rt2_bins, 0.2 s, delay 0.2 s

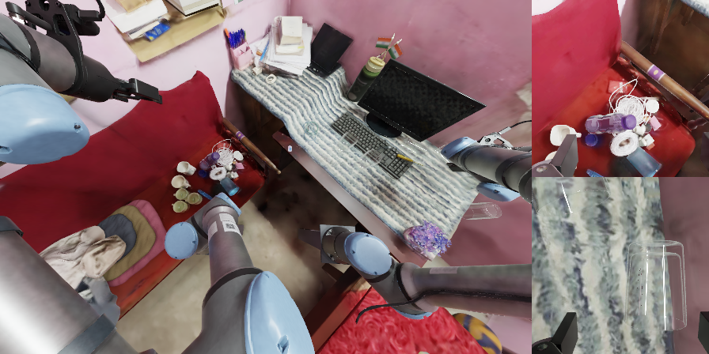R 404 -839 110, 42 -23 -88, 53 -72 44, 88. L 371 366 442, 50 3 -86, 1 -100 -3, 87. Camera 69 13 754, 30 4 -95, 6 -100 -2

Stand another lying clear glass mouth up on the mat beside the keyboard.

0 128 129 128 128 128 129 0 128 128 128 128 128 128 0
